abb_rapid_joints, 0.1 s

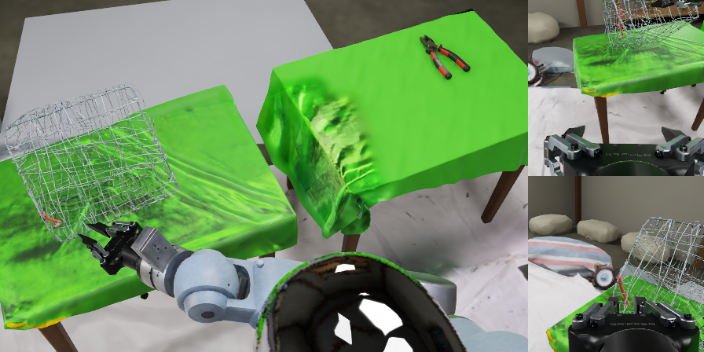R joints -21 79 -32 103 49 -40 39, 555 196 197, 77 53 -36, 60 -79 11, 20. L joints 110 -78 -73 -136 -17 34 39, 301 346 108, 79 -18 -59, -24 -97 -3, 103. Camera -79 106 1136, 55 -21 -81, -36 -93 0
T_ROB_R: MoveAbsJ [-20.6,78.9,-31.6,103.2,49.0,-39.9,38.6], vmax, fine, tool0;
T_ROB_R: g_MoveTo 19.8;
T_ROB_L: MoveAbsJ [110.5,-77.5,-73.1,-135.9,-16.9,34.0,38.9], vmax, fine, tool0;
T_ROB_L: g_MoveTo 103.4;

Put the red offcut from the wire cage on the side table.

T_ROB_R: MoveAbsJ [-13.4,81.4,-36.2,94.5,53.0,-35.6,37.9], vmax, fine, tool0;
T_ROB_R: g_MoveTo 13.7;
